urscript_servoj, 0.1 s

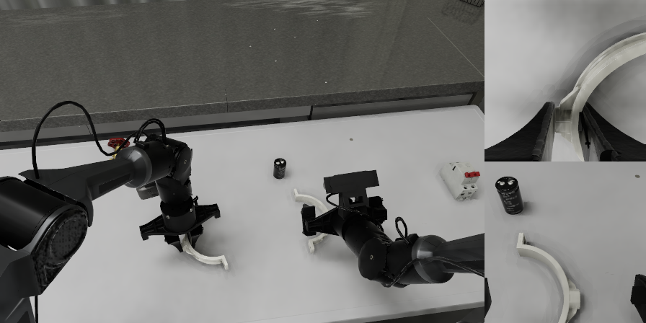R joints 34 84 -16 50 -34 -25, 301 -192 71, 79 5 -61, 7 -100 1, 98. L joints -33 110 -71 -3 56 -46, 275 99 29, -7 0 -100, 25 -97 -2, 17. Camera -106 18 709, 64 -5 -76, -10 -100 -1
servoj([0.5992, 1.4664, -0.2871, 0.8645, -0.5865, -0.4277]) # right
rq_move(4) # right
servoj([-0.5711, 1.9208, -1.2474, -0.0537, 0.9842, -0.8008]) # left
rq_move(212) # left

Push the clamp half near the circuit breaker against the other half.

servoj([0.5736, 1.4985, -0.3034, 0.8248, -0.5667, -0.4043]) # right
rq_move(104) # right
rq_move(225) # left
